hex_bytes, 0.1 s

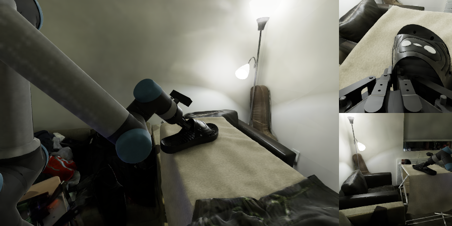R 66 269 594, 48 67 56, 61 20 -77, 6. Camera 447, -1 33 95, 100 3 0

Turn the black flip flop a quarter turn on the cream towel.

81A82B7C18A27CD768FFD
